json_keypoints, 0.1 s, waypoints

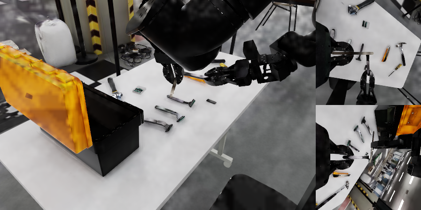R 312 -85 114, 91 18 -37, 35 -83 44, 15. L 381 34 136, 2 -38 -92, -93 -34 12, 12. Camera -36 663 544, 51 -65 -57, -79 -62 0
{"right": {"points": [203.1, -106.9, 159.1, 306.1, -70.4, 106.6, 318.1, -99.2, 121.7]}, "left": {"points": [378.3, 79.6, 246.5, 365.5, 28.3, 137.6, 395.5, 39.1, 133.7]}}

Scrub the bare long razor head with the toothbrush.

{"right": {"points": [203.1, -107.9, 158.6, 308.5, -77.1, 109.2, 315.5, -93.8, 117.8]}, "left": {"points": [373.6, 90.8, 244.1, 362.7, 40.4, 134.9, 388.9, 49.9, 131.5]}}
